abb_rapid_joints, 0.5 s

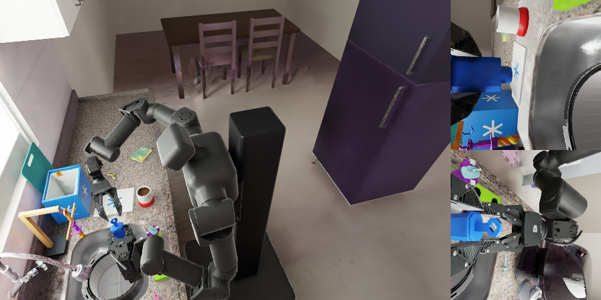R joints -83 -60 97 -103 -60 -3 57, 385 -27 201, -26 87 -42, 96 29 1, 44. L joints 0 15 -12 -137 169 -50 72, 371 5 139, 24 -88 -42, 96 27 0, 48. Camera 96 690 1164, -19 -70 -69, -96 26 0
T_ROB_R: MoveAbsJ [-82.9,-59.6,96.7,-103.3,-59.5,-3.2,57.5], vmax, fine, tool0;
T_ROB_R: g_MoveTo 43.8;
T_ROB_L: MoveAbsJ [-0.3,15.4,-11.5,-136.9,168.8,-49.8,72.0], vmax, fine, tool0;
T_ROB_L: g_MoveTo 48.1;

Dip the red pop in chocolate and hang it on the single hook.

T_ROB_R: MoveAbsJ [-82.1,-57.7,97.2,-104.5,-58.9,-2.5,54.6], vmax, fine, tool0;
T_ROB_R: g_MoveTo 44.3;
T_ROB_L: g_MoveTo 2.8;
